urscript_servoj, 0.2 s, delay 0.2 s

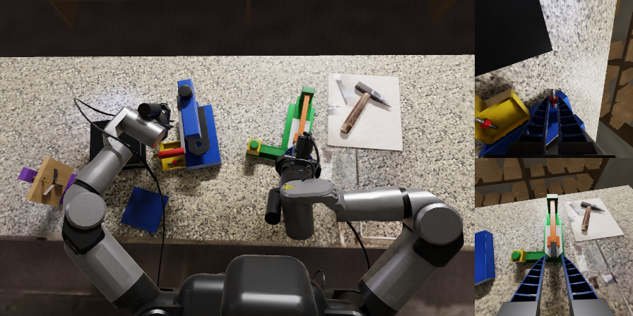R joints -111 -65 78 -132 -66 92 16, 433 -136 183, 71 -13 -69, -19 -98 -1, 32. L joints 74 152 72 -74 103 49 -22, 578 301 77, 46 1 -89, 88 -12 45, 14. Camera 147 1 1083, 28 5 -96, 2 -100 -4
servoj([-1.9302, -1.1331, 1.3611, -2.3046, -1.1550, 1.6005, 0.2876]) # right
rq_move(176) # right
servoj([1.2829, 2.6512, 1.2585, -1.2990, 1.7951, 0.8566, -0.3812]) # left
rq_move(221) # left

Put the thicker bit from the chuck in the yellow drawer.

rq_move(174) # right
servoj([1.2553, 2.6696, 1.2732, -1.2944, 1.8860, 0.9959, -0.4623]) # left
rq_move(255) # left
